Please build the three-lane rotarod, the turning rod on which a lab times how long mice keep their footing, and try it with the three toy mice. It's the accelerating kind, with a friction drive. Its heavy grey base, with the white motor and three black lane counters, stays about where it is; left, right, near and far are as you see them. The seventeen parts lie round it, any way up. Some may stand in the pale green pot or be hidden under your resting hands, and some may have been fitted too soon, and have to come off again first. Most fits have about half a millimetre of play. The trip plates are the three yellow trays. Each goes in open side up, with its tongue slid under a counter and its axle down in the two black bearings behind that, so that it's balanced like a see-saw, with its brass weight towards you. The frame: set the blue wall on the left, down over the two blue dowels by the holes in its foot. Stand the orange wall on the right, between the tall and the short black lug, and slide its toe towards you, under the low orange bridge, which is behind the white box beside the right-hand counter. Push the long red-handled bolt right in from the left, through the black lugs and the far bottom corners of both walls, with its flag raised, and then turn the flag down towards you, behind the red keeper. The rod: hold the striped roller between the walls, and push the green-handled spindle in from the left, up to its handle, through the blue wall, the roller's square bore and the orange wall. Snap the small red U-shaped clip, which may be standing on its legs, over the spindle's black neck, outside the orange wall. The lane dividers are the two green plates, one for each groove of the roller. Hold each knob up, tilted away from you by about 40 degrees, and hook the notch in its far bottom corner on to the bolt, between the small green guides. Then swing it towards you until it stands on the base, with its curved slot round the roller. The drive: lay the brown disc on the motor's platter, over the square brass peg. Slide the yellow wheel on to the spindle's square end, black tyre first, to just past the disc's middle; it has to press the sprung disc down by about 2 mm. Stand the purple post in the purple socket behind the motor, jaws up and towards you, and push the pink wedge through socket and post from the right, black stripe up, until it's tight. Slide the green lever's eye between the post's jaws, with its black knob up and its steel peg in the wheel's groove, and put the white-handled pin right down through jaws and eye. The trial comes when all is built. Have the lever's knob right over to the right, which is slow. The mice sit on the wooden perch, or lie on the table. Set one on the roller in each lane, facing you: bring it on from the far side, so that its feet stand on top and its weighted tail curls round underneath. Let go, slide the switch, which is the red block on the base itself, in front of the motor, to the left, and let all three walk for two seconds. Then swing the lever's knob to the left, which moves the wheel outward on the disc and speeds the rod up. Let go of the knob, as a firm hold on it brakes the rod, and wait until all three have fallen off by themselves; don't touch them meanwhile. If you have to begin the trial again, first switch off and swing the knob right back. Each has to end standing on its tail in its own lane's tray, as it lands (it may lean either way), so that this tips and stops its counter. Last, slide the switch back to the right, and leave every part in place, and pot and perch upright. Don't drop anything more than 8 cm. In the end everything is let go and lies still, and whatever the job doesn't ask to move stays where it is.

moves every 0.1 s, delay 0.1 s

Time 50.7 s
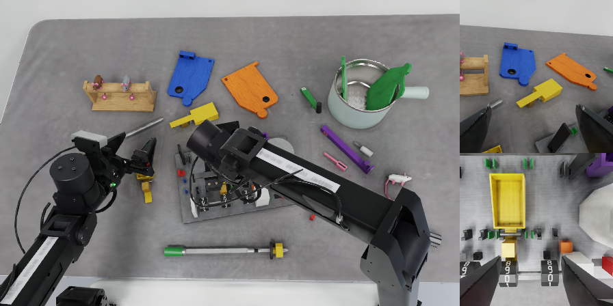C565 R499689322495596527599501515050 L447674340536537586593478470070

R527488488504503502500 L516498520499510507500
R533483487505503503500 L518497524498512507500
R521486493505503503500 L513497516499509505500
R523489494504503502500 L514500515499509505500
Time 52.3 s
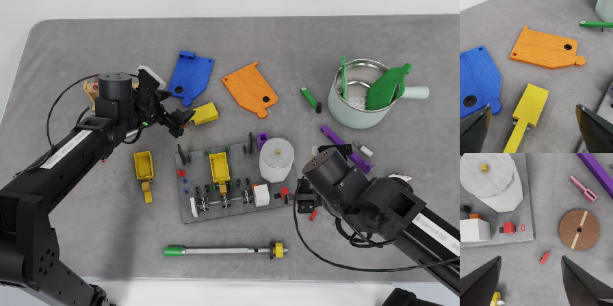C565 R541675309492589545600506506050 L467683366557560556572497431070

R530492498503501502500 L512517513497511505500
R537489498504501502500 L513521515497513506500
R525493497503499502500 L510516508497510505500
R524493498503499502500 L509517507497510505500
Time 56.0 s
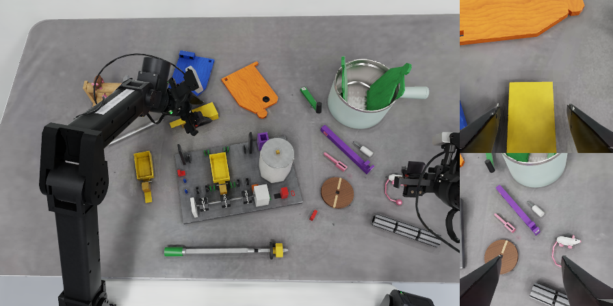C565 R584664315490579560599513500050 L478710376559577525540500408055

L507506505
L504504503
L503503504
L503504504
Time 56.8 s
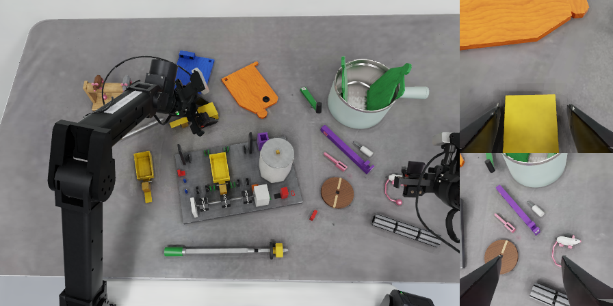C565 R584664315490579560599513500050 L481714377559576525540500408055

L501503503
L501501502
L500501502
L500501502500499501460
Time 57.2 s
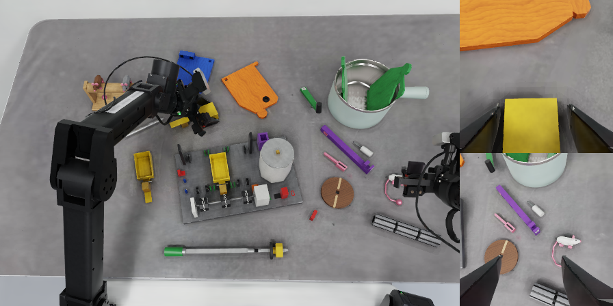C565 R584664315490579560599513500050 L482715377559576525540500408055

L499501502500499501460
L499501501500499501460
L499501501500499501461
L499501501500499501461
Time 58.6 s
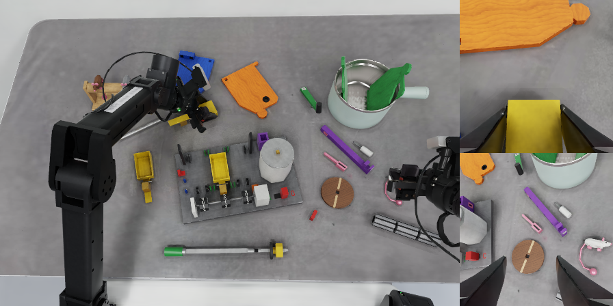C565 R575663314473575561596528508041 L482709377559577525542496409040

R477495498502495512500 L507467489494499486490
R472495497502494514500 L510465484492499484490
R477495497502495512500 L509468486494499486490
R477494498502495513500 L510466485495499485490
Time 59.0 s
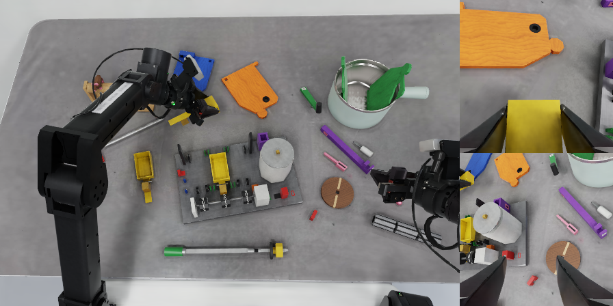C565 R565662313457567560589543515041 L484699374569569521544482412040

R473494497502495515500 L512465481493499484490
R477494498502496512500 L510468486495499486490
R477493498502496512500 L511466485495499485490
R473493498503495514500 L512465480493499483490
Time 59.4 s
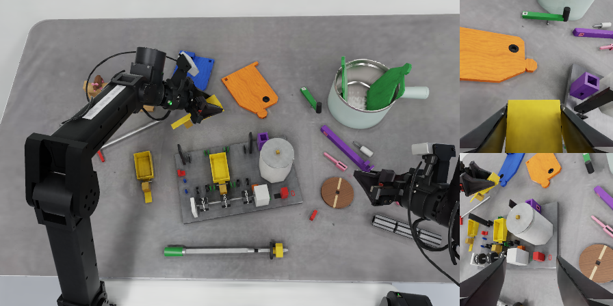C565 R557660312444558559580556521041 L486690368578560518544469416040

R478494498502495512500 L511469483495500486490
R477492499503495513500 L513466483495500485490
R473492498503495515500 L514465479494499483490
R478493498502496512500 L512469482495500486490
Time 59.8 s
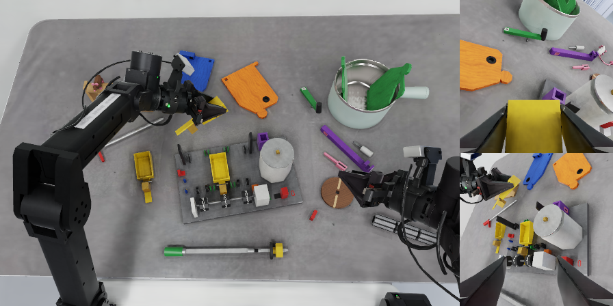C565 R548659311432546556568568527041 L489682362585549516541454421040

R478491499502496512500 L512467482496500486490
R473491498503495514500 L512465478494499484490
R478492499503495512500 L511469481496500486490
R478490499503496513500 L512467481496500485490
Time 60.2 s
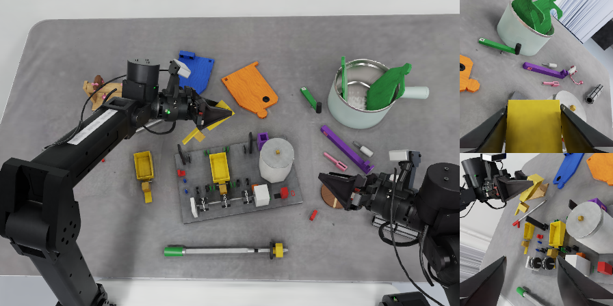C565 R538658310421533552554577533041 L493674355591537516536442427040

R474490499503495515500 L512466477494499484490
R479491499503496512500 L511469481496500487490
R479488500504497513500 L511466481497500486490
R475489499503496515500 L511466477495499484490
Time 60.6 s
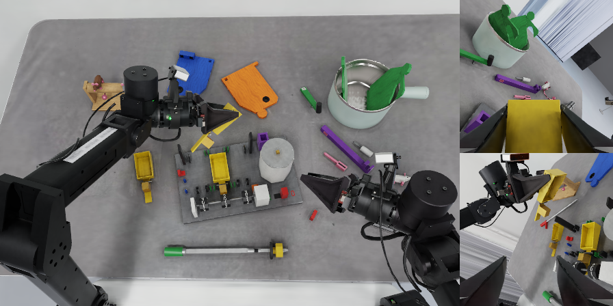C565 R529656309413518547538584539041 L497666349596524517529431434040

R481491500503497512500 L509471481496500487490
R480489500504497512500 L509467482497499487490
R475489499504496515500 L509466478495498485490
R481491500503497512500 L509471481496500487490
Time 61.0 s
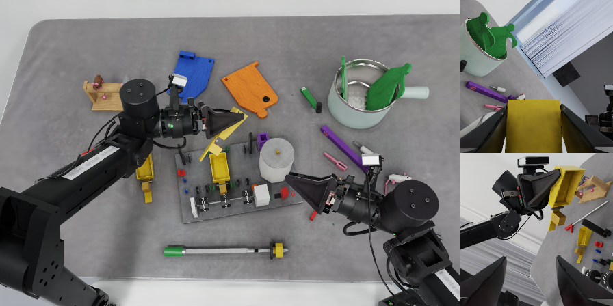C565 R520654308409503541522588543041 L501658342598511519520421441040

R484488500503498512500 L507470484497499488490
R483488500503498512500 L506472483496498488490
R483492499502498511500 L507471481497499488490
R490492500503499508500 L504477488499499491490
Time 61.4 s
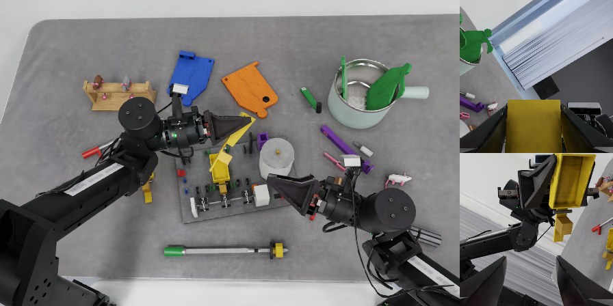C565 R512653307407489535507589545041 L504650335598499520509415448040

R497494502502501504500 L503480490500499493490
R500496502 L502482491500499494490
R500499502 L502482490500500494490
R500500502 L501484491500500495490
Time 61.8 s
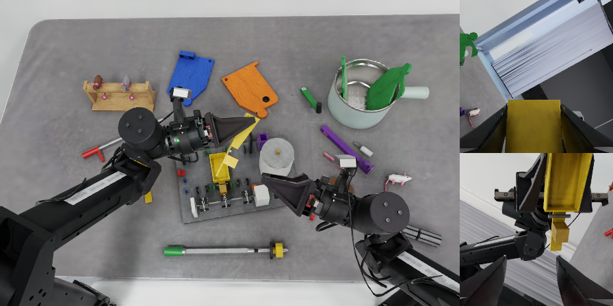C565 R510651306407484534502588547041 L506646333597492522504412452040

R500501502 L501486492500500495490
R500501502 L501486492501500495490
L501486492501500495490
L501485492501500496490
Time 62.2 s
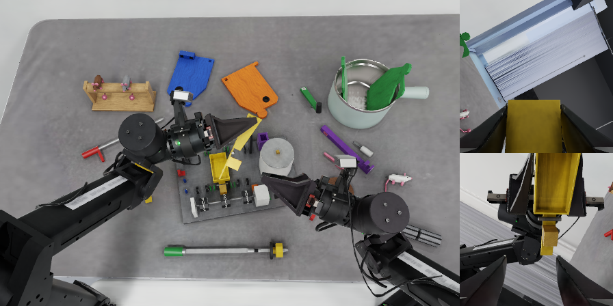C565 R510651307408484535502588547041 L507643331597488523500411455040

L500487494502500497490
L499490496503500498490
L499493497503500498490
L499493496503500499490
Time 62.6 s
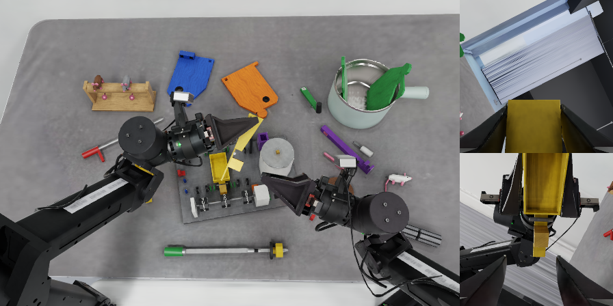C565 R510651307408484535502588547041 L507641330596486524498410456040

L499493496
L499494497
L499495498
L499497498
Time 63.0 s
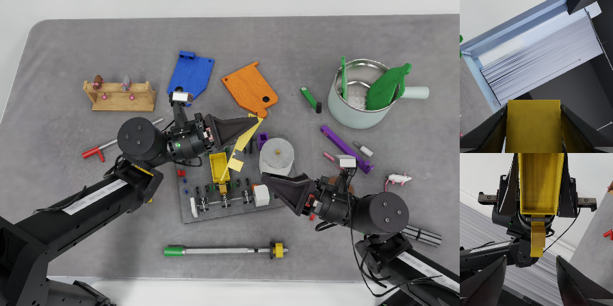C565 R510651307408484535502588547041 L507640329596486524498411455040

L500497498
L500498499
hold
hold
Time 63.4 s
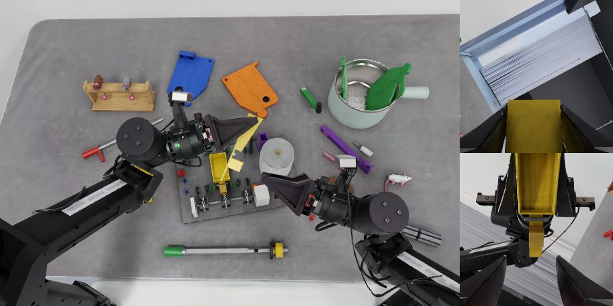C565 R510651307408484535502588547041 L507640329596485524498411454040

R492499505500500501490
R486499509501501502490
R488497508501501502493
R490494505
R490494504
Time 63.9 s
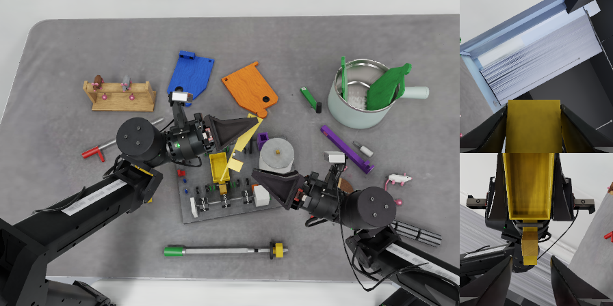C565 R506652309408483535502589546031 L507640329596485524498411454040

R491497504
R495498503
R496497502
R494497502
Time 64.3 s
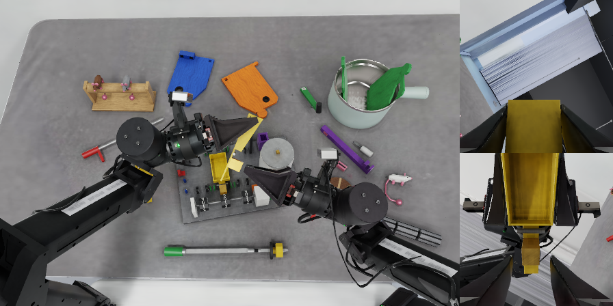C565 R503651311408483535502588547031 L507640329596485524498411454040

R495497502
R496498502
R496498502
R496499502
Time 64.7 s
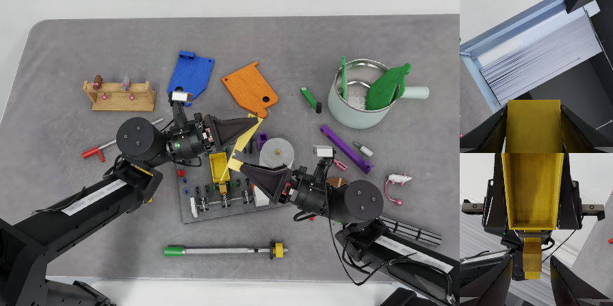C565 R501650311408483535502588547031 L507640329596485524498411454040

R497498501
R499498501
hold
R500499500501500500470
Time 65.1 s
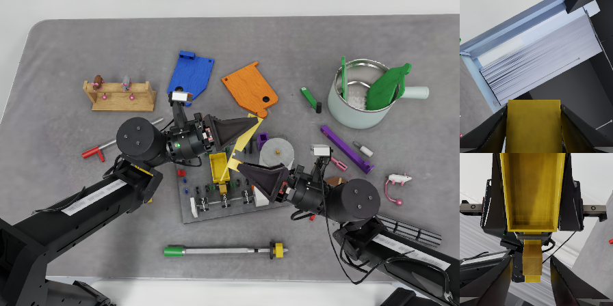C565 R500650312408483535501588547031 L507640329596485524498411454040

R500499500501500500470
R500499500500500500483
R500499500500500500486
R500499500500500500486
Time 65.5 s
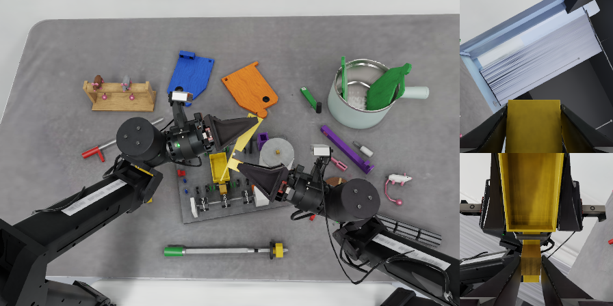C565 R500650312408483535502588547016 L507640329596485524498412453040

R500500500500500500486
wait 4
L500501500500500500517
L500500500500500500517
L500500500500500500515
hold
hold
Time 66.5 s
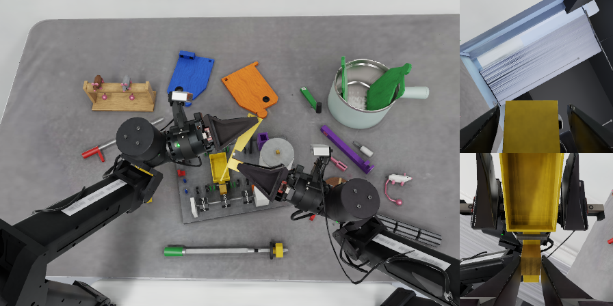C565 R500650312408483536502588547016 L507639329596485524497412453056

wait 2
L489503497
L479505494
L472505493
L472505492
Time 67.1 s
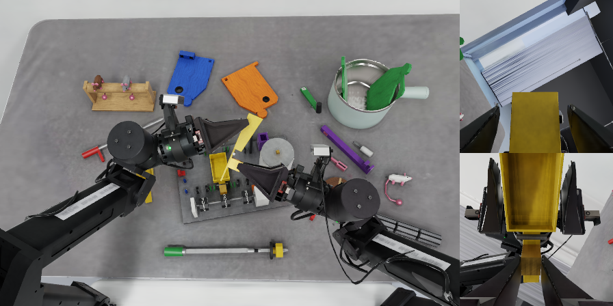C565 R500650312408483535502588547016 L502641328596485525498412453056

L470507492498498507500
L467508492497495513500
R499508502498500493490 L466512492497493518500
R499516505496500485490 L466519494496492519500
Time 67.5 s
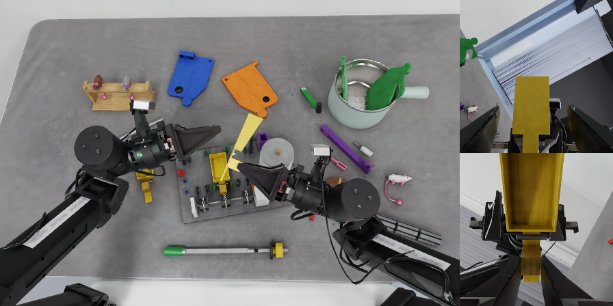C565 R500650312408484536503588547016 L490641325595494529508412453056

R499523507495500479490 L466520494495492520500
R499527507494500477490 L465518494496492520500
R500528507494500477490 L464518494496492520500
R501527508494500478490 L464519494496492520500
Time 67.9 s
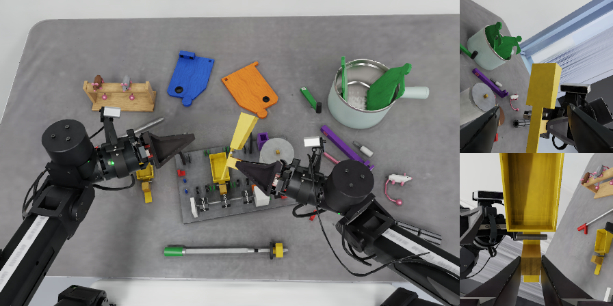C565 R500656315407507537523588541016 L476646324590518540535415460056

R501525508494500478490 L463519494497491520500
R501525509494501478490 L462518493497491520500
R502526508495501477490 L462517493497492520500
R502526507495501477490 L462516493497492520500
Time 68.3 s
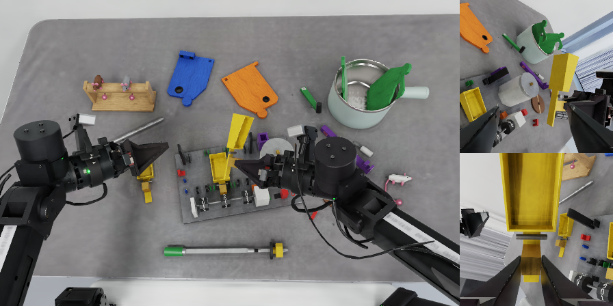C565 R500663319413534536546582534016 L462651322578540549558425468056

R503526507494500478490 L463516493497492520500
R503525507494500478490 L462515494497492520500
R503525506494500478490 L462514494497492520500
R503524506495500478490 L462514494497491520500
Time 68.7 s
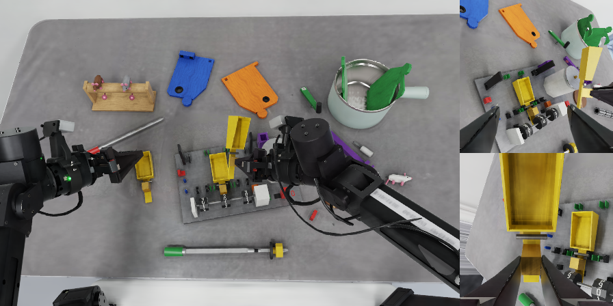C565 R500671323426558534567569528016 L447656320560559555578442478056

R503524505494500478490 L462514494497491520500
R504524505494500478490 L461514494498491520500
R505525504494500478490 L461513494498492519500
R505525503494501478490 L461512494497492519500
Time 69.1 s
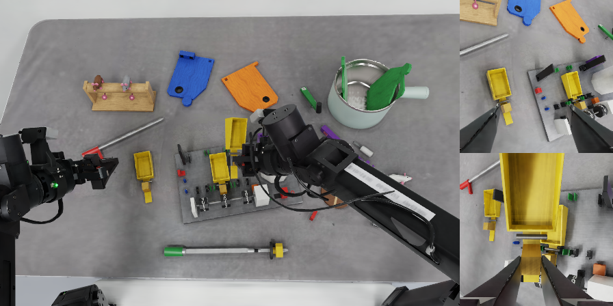C565 R501678326444577529582552523016 L433661318536573558592463489056

R505525502494501478490 L461512493497491519500
R506524502494501478490 L461511493497491519500
R507516500495500485490 L476507496498494512500
R507516499495500484490 L490504498499498505500
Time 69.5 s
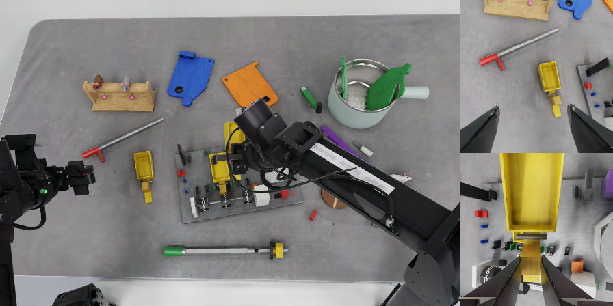C565 R501685328464590524593532520016 L419665316513580558599485500056

R505518500495500482490 L498501500
R506525501494501478490
R508525498493501478490
R509516497495501484490
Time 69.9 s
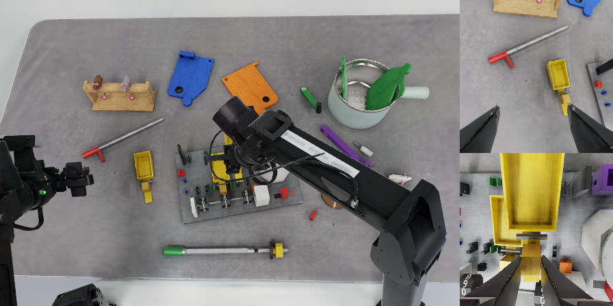C565 R500691329483597519597514519016 L418665316510581558599487501056

R509513496496501486490
R508512497496501486490
R508514497496501486490
R509513495496501487490
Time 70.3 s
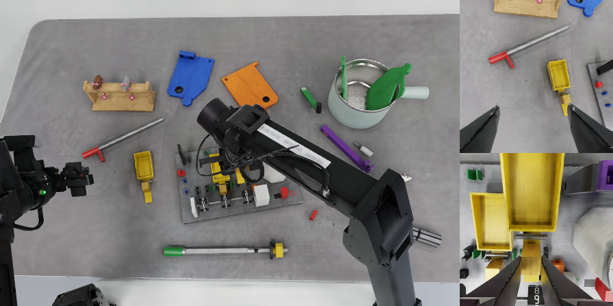C565 R500696330497599515598500519016 L418665316510581558599487501056

R508507496497502491490
R507507496498501494490
R507508496499501496490
R507511497499501496490
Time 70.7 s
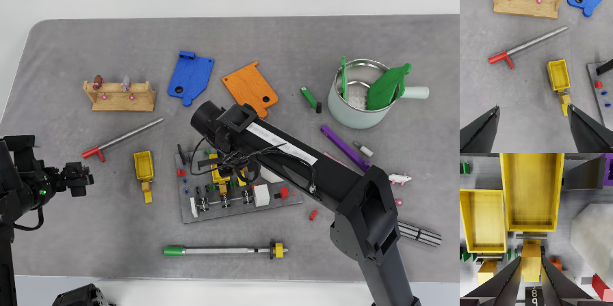C565 R501698330503599513598495518016 L418665316510581558599487501056

R506509497499501496490
R506506498499501497490
R506505497499501496490
R507504497499500496490
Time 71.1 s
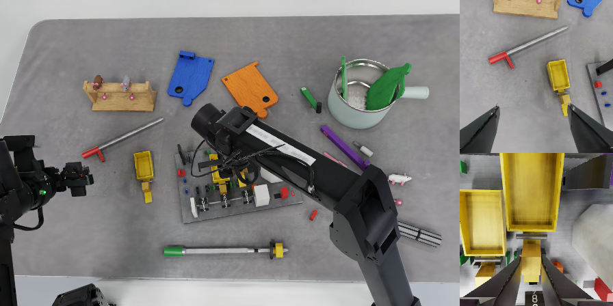C565 R501699330503599513598495518016 L418665316510581558599487501056

R507504497499501496490
R506503497499501496490
R505503497498500497490
R504502497
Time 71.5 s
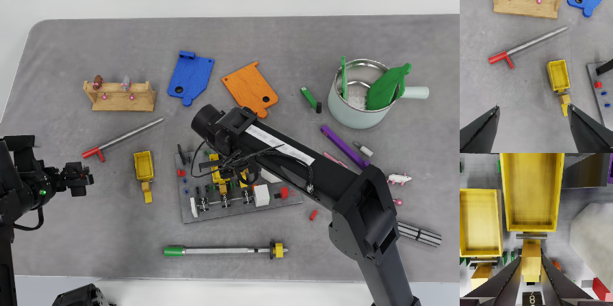C565 R502700329505599512598493517016 L418665316510581558599487501056

hold
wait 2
R500501500
R500504500501500500490
R500505499
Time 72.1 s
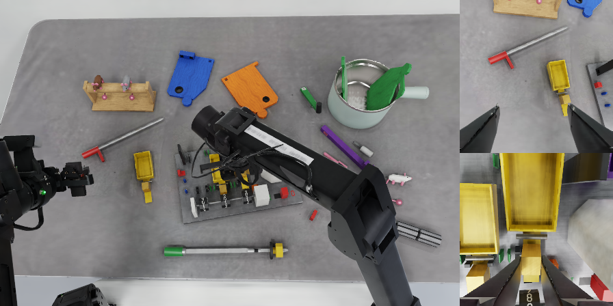C565 R502701329507599511598492518016 L418665316510581558599487501056

R499503500
R498502500
R498502500
R497502499
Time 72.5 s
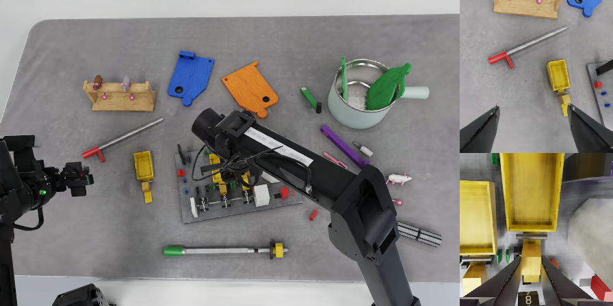C565 R503702328507599512598491518016 L418665316510581558599487501056

R497502499
R496502499
R495503499
R496503498
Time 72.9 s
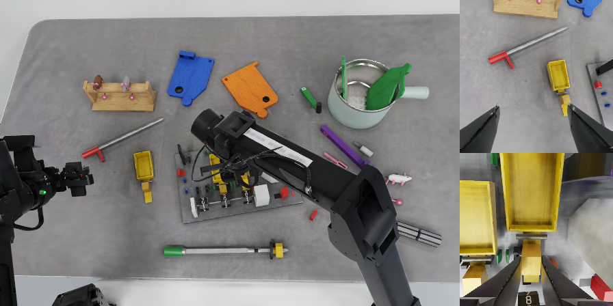C565 R502702328507599513598490518016 L418665316510581558599487501056

R497504498
R498505497
R499505497
R500506494498500503490
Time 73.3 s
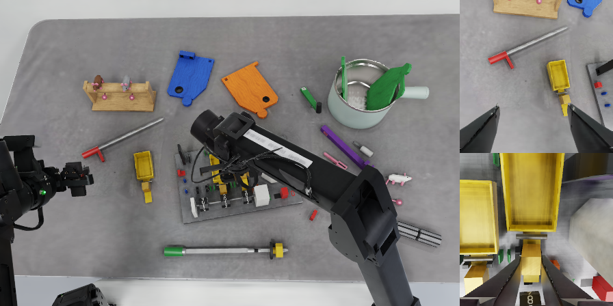C565 R502702328507599514598491518016 L418665316510581558599487501056

R500506492497500504490
R500506491497500504490
R500506489496500504490
R501507488495499504490
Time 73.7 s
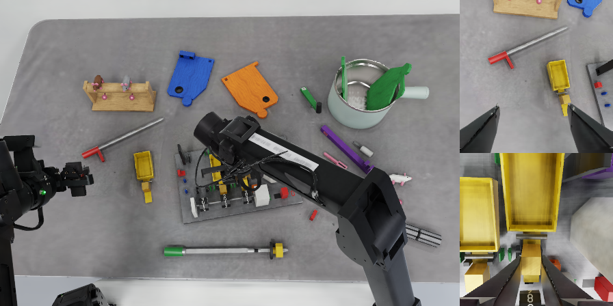C565 R502702327503599516598494518016 L418665316510581558599487501056

R501507489495499504490
R500506488495499503490
R500506487495499502490
R501505488495500502490
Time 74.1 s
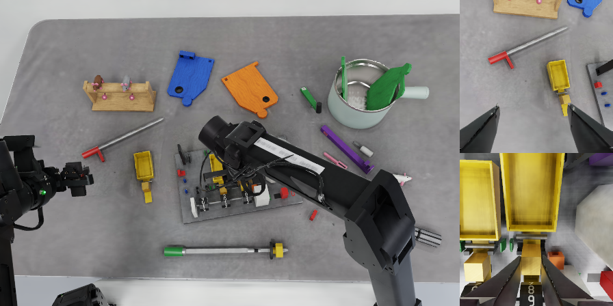C565 R503703324500599512598498518016 L418665316510581558599487501056

R501500492
R500498495498500501490
R500498498
R499499499497500500490
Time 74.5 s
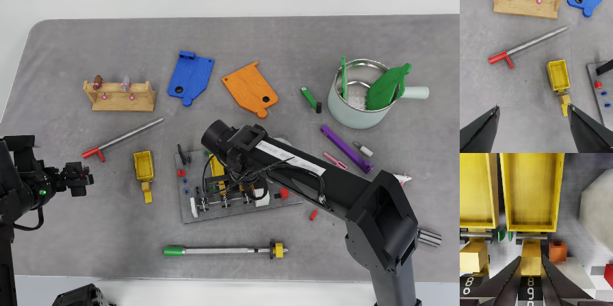C565 R503704322499600509598500519016 L418665316510581558599487501056

R499501499496500500490
R499503498495500500490
R499503498496500500490
R499503498496500500490
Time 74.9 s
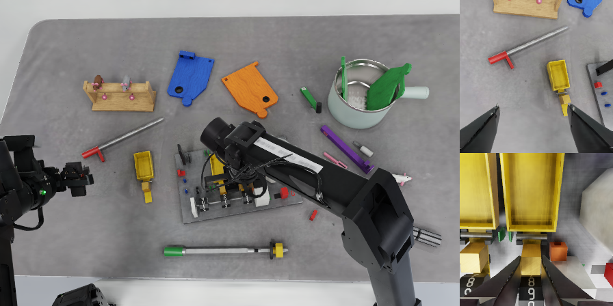C565 R503704322500600506598499518016 L418665316510581558599487501056

R498503499496499500490
R498503499496499501490
R499503498
R499503498
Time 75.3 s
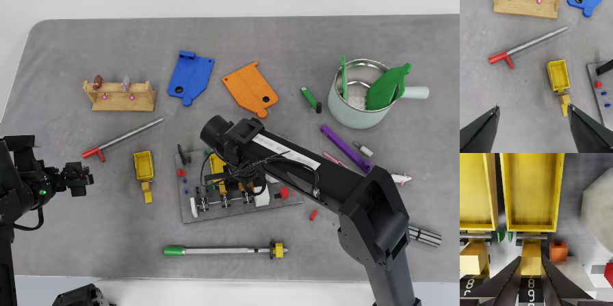C565 R503705322500600503598500518016 L418665316510581558599487501056

R499502498
R499502498
R499503498
R499502498
R499502498
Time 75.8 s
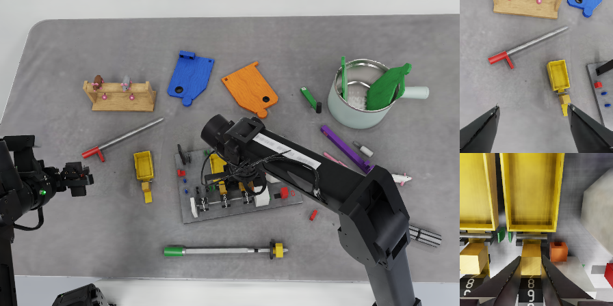C565 R503705322499600503598500518016 L418665316510581558599487501056

R500501499500500500490 L500500500500500500490
R500500501 L500500500500500500490
R500500501501500500514 L500500500500500500494
R500500500501500500511
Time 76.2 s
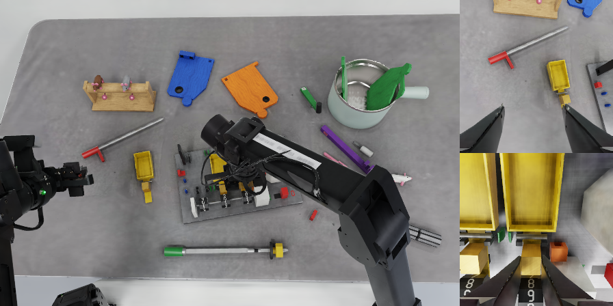C565 R503705322499600503598500519016 L418665316510581558599487501047

R500500500500500500509
R502498502
R502497502
R502497502
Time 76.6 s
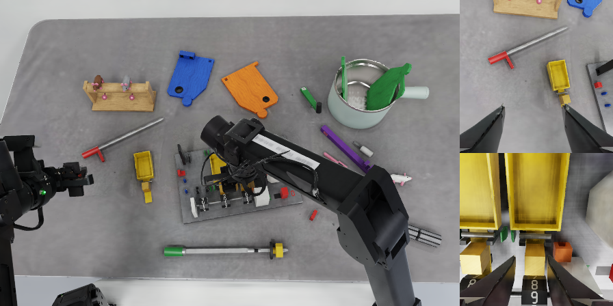C565 R503706321498600502598501519026 L418665316510581558599487501047

R502491502 L508512503494498501500
R501485502 L516525506488497501500
R501486501 L513524505488496501500
R500485500 L512524506488495501500
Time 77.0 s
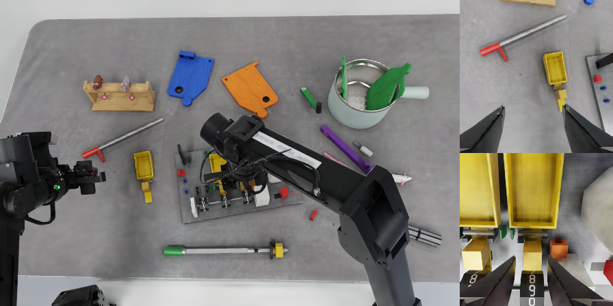C565 R503703322499600502598500519026 L422671317509586551599488502047

R500484499 L515527507486495502500
R499484500 L514525507487495502500
R506478499504501501500 L513524507488494502500
R512471499506502502500 L515526508487494502500
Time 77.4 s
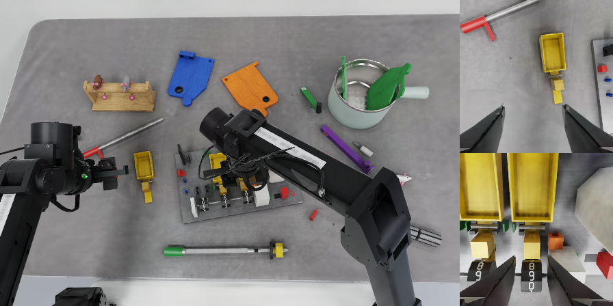C565 R504698322499600502598500519026 L428681319507593535599490508047

R513472499506503502500 L514524506488495502500
R519477498507503502500 L513523506488496502500
R528481497507503501500 L514524507487496503500
R529479500508503502500 L515526505486496503500
